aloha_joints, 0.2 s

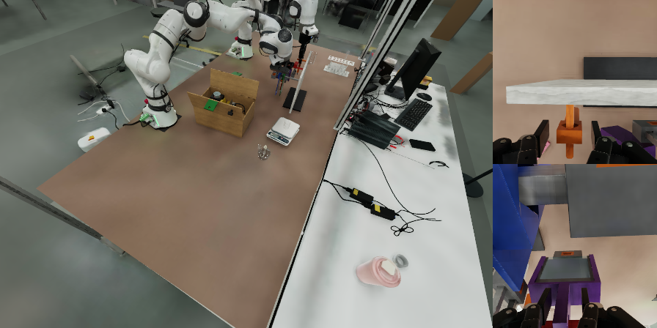R joints -97 -58 122 -77 90 114 91, 495 144 194, -8 62 -78, -99 -12 1, 40. L joints -36 12 11 -115 3 131 -34, 569 289 214, 10 2 -99, 13 -99 0, 51. Camera 847 -1159 868, -23 55 -81, 88 47 7
[-0.626, 0.204, 0.185, -2.008, 0.049, 2.283, -0.591, 0.58, -1.700, -1.008, 2.122, -1.339, 1.578, 1.983, 1.594, 0.46]

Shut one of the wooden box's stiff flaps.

[-0.627, 0.206, 0.185, -2.010, 0.049, 2.288, -0.592, 0.69, -1.710, -1.009, 2.121, -1.331, 1.576, 1.976, 1.595, 0.46]
